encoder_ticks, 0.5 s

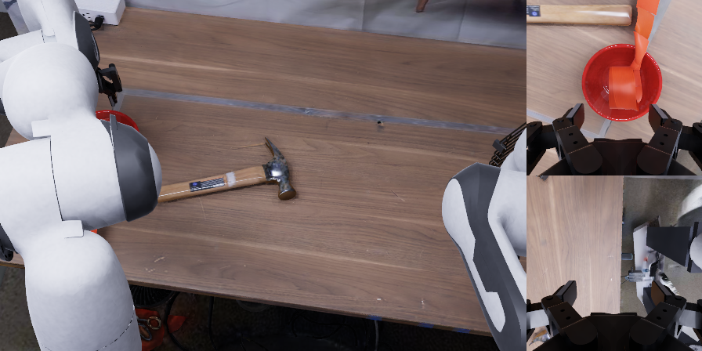R joints 0 -41 -1 -153 1 112 44, 327 -253 315, -1 2 -100, -100 0 1, 85. L joints 10 22 12 -107 -8 130 140, 597 477 185, 4 -2 -100, -36 93 -4, 72. Camera -139 32 1241, 50 7 -86, 13 -99 0
2047,1580,2036,302,2054,3321,2550,85,2165,2298,2188,829,1952,3524,3646,72

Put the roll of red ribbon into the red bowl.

2047,1580,2036,302,2054,3321,2550,85,2162,2311,2190,840,1976,3512,3624,72
